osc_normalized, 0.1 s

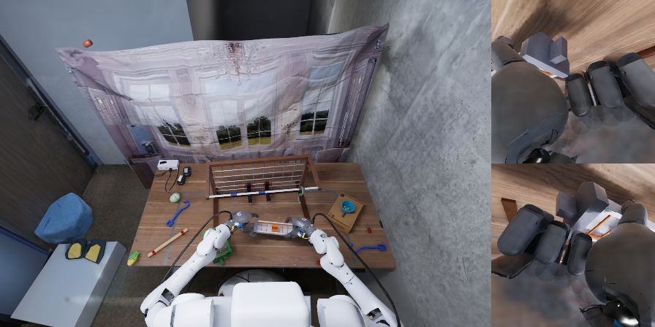R 432 -154 131, -7 34 -94, -98 14 12, 61, tips -58 -135 232, -57 -213 233, -17 -147 130, 6 -146 128, 25 -145 122. L 456 23 128, -5 -28 -96, 99 -12 -1, 92, tips -93 115 217, -96 225 214, -37 148 124, -17 150 124, 3 154 118. Camera -89 39 1346, 63 2 -77, 0 -100 -3

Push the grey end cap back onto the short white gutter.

[0.000, 0.000, 0.000, 0.000, 0.000, 0.000, 0.60, 0.000, 0.000, 0.000, 0.000, 0.000, 0.000, 0.000, 0.000, 0.000, 0.000, 0.000, 0.000, 0.000, 0.000, 0.000, 0.000, -0.001, 0.013, 0.000, 0.000, 0.000, -1.00, 0.000, 0.000, 0.000, 0.000, 0.000, 0.000, 0.000, 0.000, 0.000, 0.000, 0.000, 0.000, 0.000, 0.000, 0.000]
